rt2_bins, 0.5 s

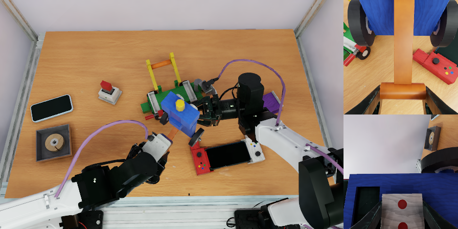R 281 -53 216, -10 99 -8, 10 -7 -99, 36. L 191 23 167, 61 -49 -62, -64 -77 -2, 40. Camera 0 -3 863, 40 -1 -92, -1 -100 1

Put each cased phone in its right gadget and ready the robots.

0 129 128 127 127 128 128 187 130 127 126 123 122 128 83
